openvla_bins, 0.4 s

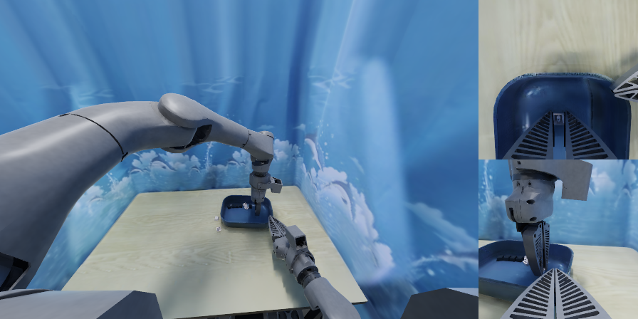R 141 264 610, -22 -25 94, 97 -13 19, 0. L 90 262 695, 1 86 51, -6 51 -86, 17. Base. Camera 602, -1 -86 -51

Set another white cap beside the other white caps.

128 128 128 128 128 128 0 128 88 106 129 128 128 29 128 128 128
